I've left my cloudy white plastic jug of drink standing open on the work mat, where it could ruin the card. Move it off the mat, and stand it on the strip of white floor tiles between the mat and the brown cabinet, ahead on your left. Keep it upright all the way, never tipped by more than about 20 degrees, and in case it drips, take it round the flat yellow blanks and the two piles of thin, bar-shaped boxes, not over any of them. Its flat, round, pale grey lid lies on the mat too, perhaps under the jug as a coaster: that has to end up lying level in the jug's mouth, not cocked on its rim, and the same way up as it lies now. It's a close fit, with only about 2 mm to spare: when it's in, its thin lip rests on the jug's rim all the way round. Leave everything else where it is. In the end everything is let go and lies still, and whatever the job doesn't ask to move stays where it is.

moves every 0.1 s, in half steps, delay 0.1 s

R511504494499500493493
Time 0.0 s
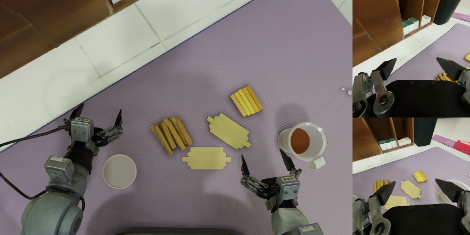C586 R557665242488557581599498516102e584589098 L451665271512559580599499486101e422611123

R523508486497500486493
R537516475497498477482
R548520469496498468485
R553524464494498465477
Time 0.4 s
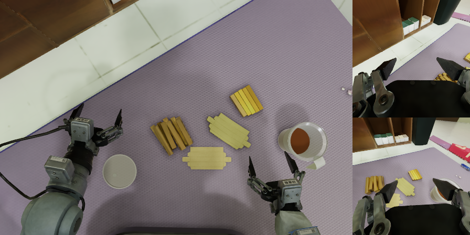C586 R565667238498559580597481516085e586587097 L451665271512559580599499486101e422611123

R549524462493498466484e520478494
R551524463495498467477
R549526462494498469484
R528518475495500482490
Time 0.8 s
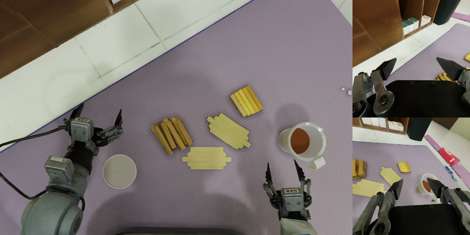C586 R576671231512561578589459518059e589583096 L451665271512559580599499486101e422611123

R523516482496500485484
R531516483498498480486
R530520480497498481490
R520514485497500488500
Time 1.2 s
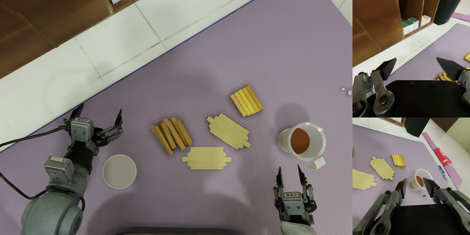C586 R582674228519560577583448520044e589583095 L451665271512559580599499486101e422611123

R512514497497500492495
R508514506498500495495
R509514508
R508512508
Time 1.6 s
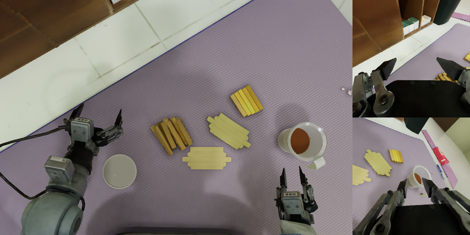C586 R584676229522561576581445520039e589584096 L451665271512559580599499486101e422611123

R508512508499500497500
R509510508500500496500
R508510508
R505508504
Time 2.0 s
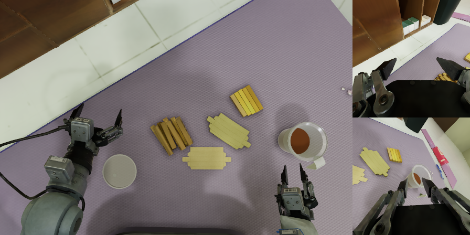C586 R586678230523560576580444520039e590586098 L451665271512559580599499486101e422611123

hold
hold
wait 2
R501512503
R504522506501498498500
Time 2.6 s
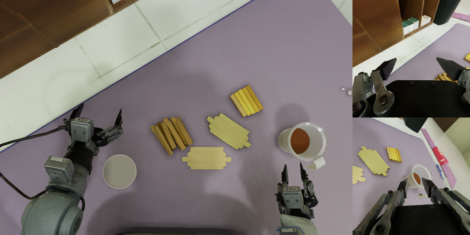C586 R586679231523560576580443520039e590588099 L451665271512559580599499486101e422611123

R510534517
R515542531
R515540541
R514538543
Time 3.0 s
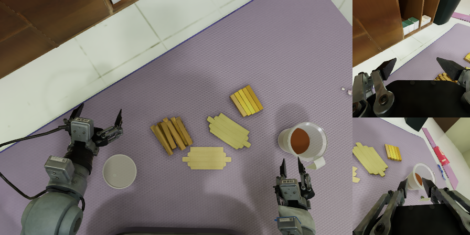C586 R588687236523560577579443521039e590593104 L451665271512559580599499486101e422611123

R513536545
R513536545
R508522527
R506514516
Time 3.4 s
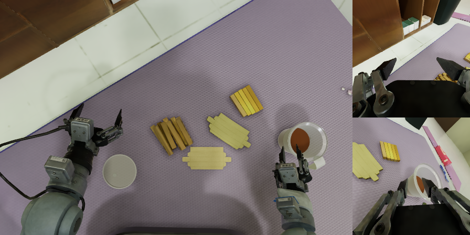C586 R591693244524560577579442520039e590600111 L451665271512559580599499486101e422611123

R503514512
R502508510498500499462
R500504504497500501462
R499500502499500502474
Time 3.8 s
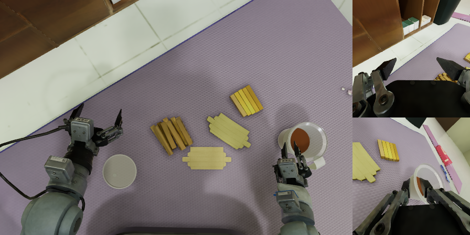C586 R591694246523560576579443521009e590602113 L451665271512559580599499486101e422611123

R500500500500500500492
R500500500500500500492
R500500500500500500492
R500492500
R500484500
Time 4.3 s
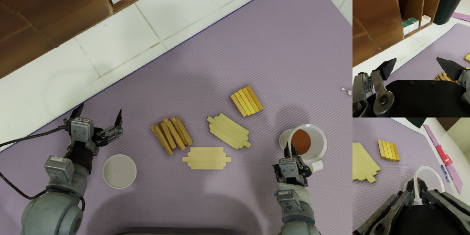C586 R591694246523561576580443521009e590601112 L451665271512559580599499486101e422611123

R500468500
R502454505
R502452510
R501458507
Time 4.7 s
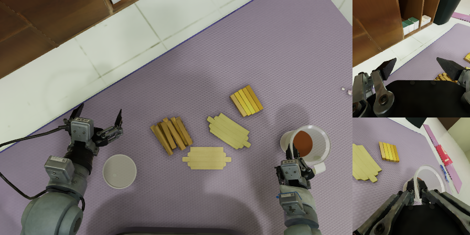C586 R591689245523562575580444522009e591599111 L451665271512559580599499486101e422611123

R502472505
R502484505
R504490506
R504490506
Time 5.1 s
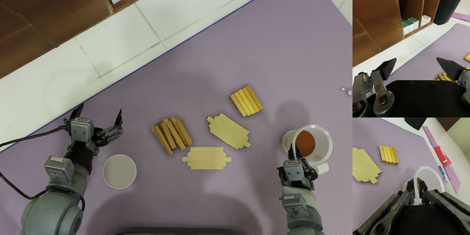C586 R591686245523561576580444522009e591598110 L451665271512559580599499486101e422611123

R502494505
R501496503
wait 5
R503500523500496500492
R507500544500490500492
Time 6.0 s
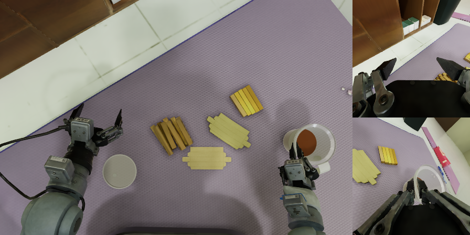C586 R591686247522561576579443522009e593599112 L451665271512559580599499486101e422611123

R512498564500488500492
R515500570497488501492
R516500574497488501492
R511500546498494499492
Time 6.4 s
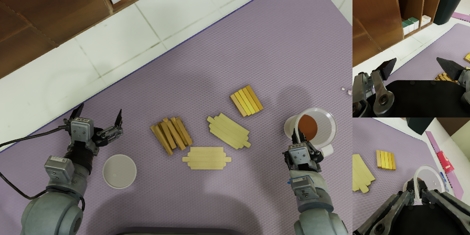C586 R594685260515562577577444530009e599602120 L451665271512559580599499486101e422611123

R504502545498492499492
R499506556497488501492
R509498576500486500492
R505498548500492500492
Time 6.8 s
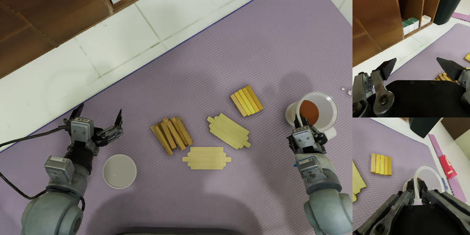C586 R594685272509563577575444536009e603604130 L451665271512559580599499486101e422611123

R499502543500492500492
R489508556499488502492
R492500575500486500492
R487498575500486500492
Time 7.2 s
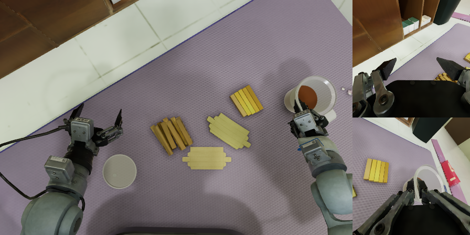C586 R593685283503563578572444542009e606607141 L451665271512559580599499486101e422611123

R478500571500486500492
R472502571500484500492
R484500543500490500492
R481500540500492500492
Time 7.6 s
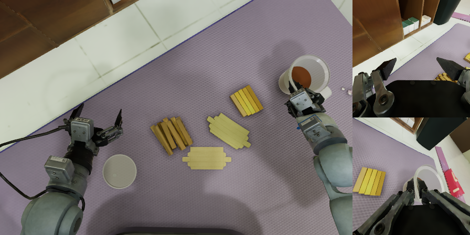C586 R589685296496562578567444548009e607609153 L451665271512559580599499486101e422611123

R467506547498488499492
R455500563500486500492
R474498541502492501492
R468500534499492502492
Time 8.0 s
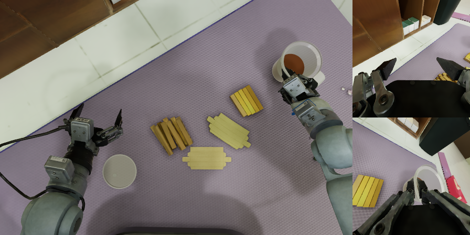C586 R583685305490562578563444553009e606611162 L451665271512559580599499486101e422611123

R455506539497488501492
R442498553501484503492
R466498533502490501492
R464502523498492499492
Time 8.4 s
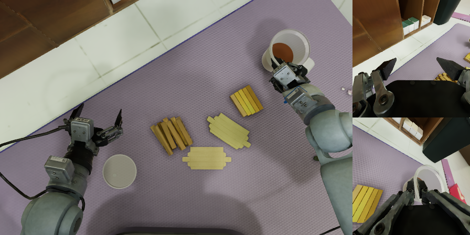C586 R574685312483562577558444558009e604612170 L451665271512559580599499486101e422611123

R445506526498488499492
R427498538501486503492
R429498533499486502492
R430502526498486499492
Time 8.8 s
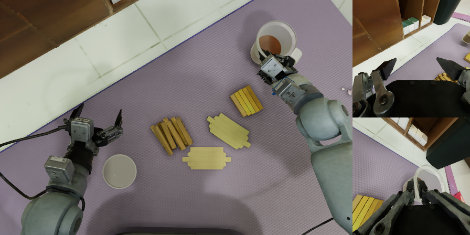C586 R563685318477563574553444564009e601613177 L451665271512559580599499486101e422611123

R426500525500486500492
R451500513499492502492
R452500510499492502492
R441504511500490500492
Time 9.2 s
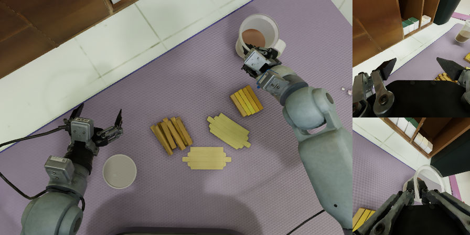C586 R553686321472563572548444568009e597614183 L451665271512559580599499486101e422611123

R419500517499486502492
R448498510499492502492
R454498511500494500492
R441502509500490500492
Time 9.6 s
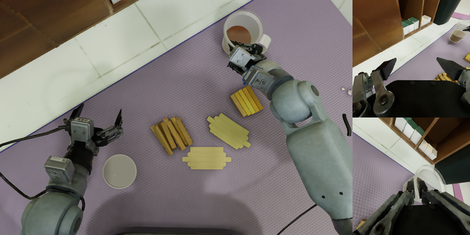C586 R542686323468563570543444570009e593615188 L451665271512559580599499486101e422611123

R416498512499486502492
R448498508499492502492
R454498506499494502492
R440502507500490500492
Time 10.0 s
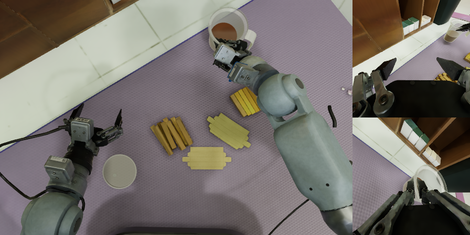C586 R530686325463563568539444573009e588615192 L451665271512559580599499486101e422611123

R416500507499486502492
R446498505499492502492
R455500504500494500492
R441502505498490499492
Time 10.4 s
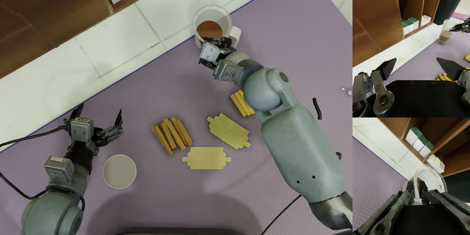C586 R519686326458563566534444575009e583615197 L451665271512559580599499486101e422611123

R414496506499488502492
R445494507501492503492
R453500503500492500492
R444506504498492499492
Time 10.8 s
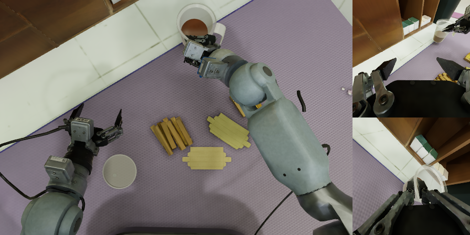C586 R508686327454563563529444578009e578615201 L451665271512559580599499486101e422611123

R415500505499488502492e469486541
R445498502499492502492e488486532
R456508505501492498492
R446520505500490500492
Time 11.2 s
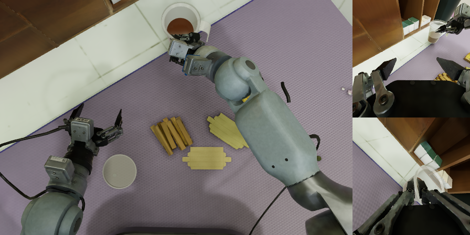C586 R496687328450563560524444579009e573613207 L451665271512559580599499486101e422611123

R422522503499488502492
R453512503500494500492
R461514505498494499492
R452520505498494499492e467480536
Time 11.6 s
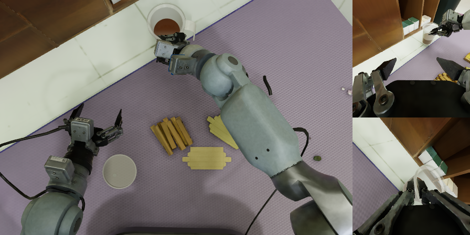C586 R486691328447563556519444581009e566611212 L451665271512559580599499486101e422611123

R440514502500492500492e462478538
R454512502501492498492
R475510502
R478506501500496500492
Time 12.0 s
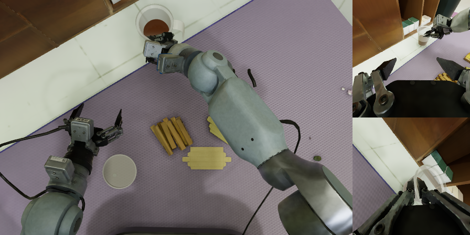C586 R476693328444563554516444582009e560608217 L451665271512559580599499486101e422611123

R475502502
R474500504500496500492
R477498503e487484520
R480498502e491484520
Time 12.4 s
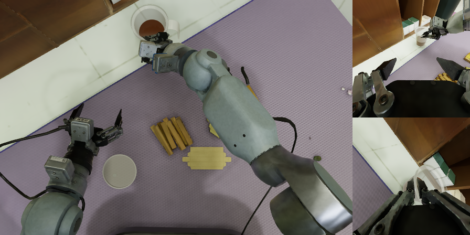C586 R472694329443563553515445582009e556607219 L451665271512559580599499486101e422611123

R487500501
R492506499
R494510499
R495508502
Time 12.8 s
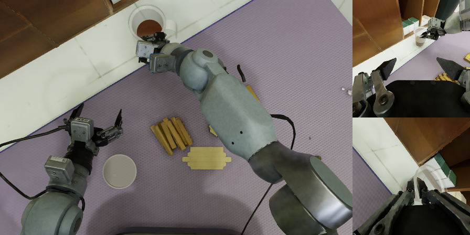C586 R471695329443563553514444582009e555605221 L451665271512559580599499486101e422611123

R495502502
R495498502
R494498499
R494498499
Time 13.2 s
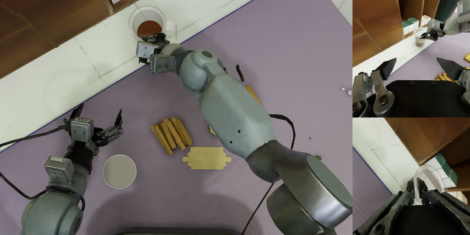C586 R471696329443563553514444582009e554605221 L451665271512559580599499486101e422611123

R496498500
R496498500
hold
hold
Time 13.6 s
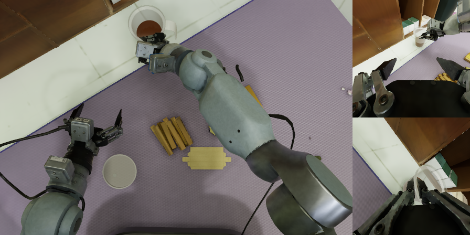C586 R471696329443563553514444582009e554605221 L451665271512559580599499486101e422611123

hold
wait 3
R500502500
R500502500500498500522 L496512485499502497493
R502500501500498500522 L491526470495502496493e473480486
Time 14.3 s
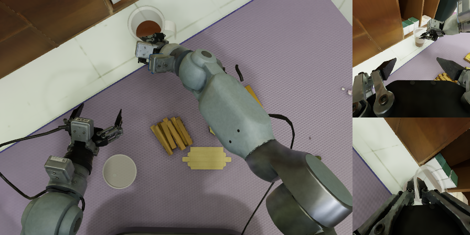C586 R470695329442562553514444582012e554604222 L451665271513558580599498485100e420609122

R506502496498500499517 L483546453492504494480e466470479
R509506489498500499505 L484550447492506492483
R510506491 L481548448492504494489
R518496484e542500499 L478546449490502493482
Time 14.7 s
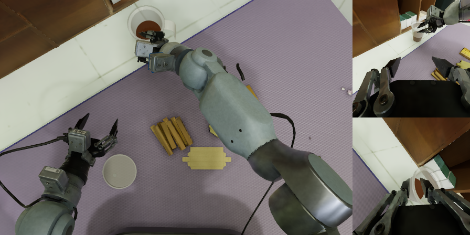C586 R470694329442562553514444581029e558604221 L448674261519562576598492482080e416605118

R526484476e566502494 L481548448491504492485
R524484475 L480546450492504494490
R521472466 L481544453492504494483
R534464458 L483542453494504493484
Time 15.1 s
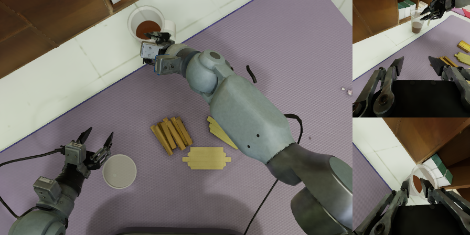C586 R476689325443562553514444581029e568605219 L446682252525564572597485480062e413600114

R542460457497500501500 L479546452492504494489
R522474468 L485534463493502497500
R526478470499504502505 L486528468494502498485
R547480466498510499505 L487534460494504493485
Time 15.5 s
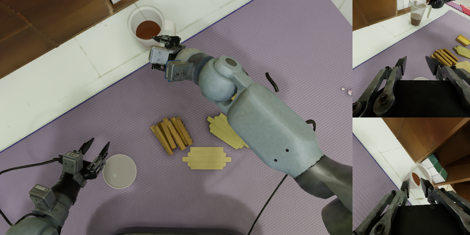C586 R483681320444562554516444581030e582606214 L444688245529566569596480478047e410597112

R562480464498514499500 L480544450492504492489
R533486473499508502500 L484532467494502498500
R532488470499506502505 L488534468494500498488
R552484470497512501505 L490538463495502496489
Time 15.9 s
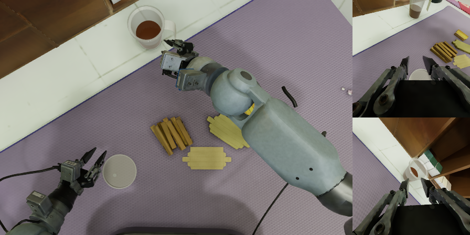C586 R493676315448562559522443579035e592606207 L441694238533567567594476477033e409595112

R564482467496514500500 L485550450493504495492
R535488474497508501500 L488534467495502496500
R535488474500508500505 L489538469496500498494
R546488470498512499505 L494540469496500498495
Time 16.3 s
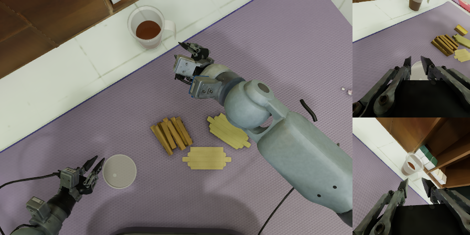C586 R503672311453562563529443577039e600605200 L439702231536567564593473476024e408595111

R549492471497512501500 L495544467
R535492474497508501500 L494532478498502499500
R524500480 L497522486
R518500484497504501500 L497518488
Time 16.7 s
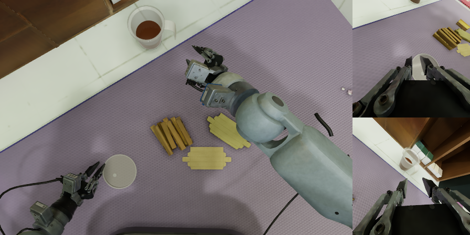C586 R511669308458562566534443575042e605605195 L438709226537569563593472476021e409595112

R520500485 L498516490
R521504483498504499500 L500518489
R517504486 L501514492
R511506485497502501500 L501512494
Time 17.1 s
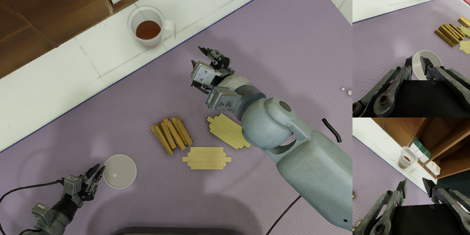C586 R514667306460562567536443574042e607604192 L438711224537569563593472476021e409596112

R516506489 L499512493
R516506487496504498500 L501512494
R515506487 L501512494
R503508488 L502506496
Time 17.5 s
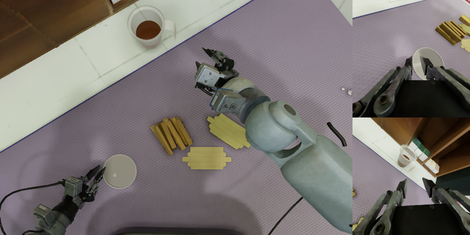C586 R517666305461562568538443573042e609603191 L437714223537568563593472476021e410597112

R503512493
R503512493
R503512493
R503512493
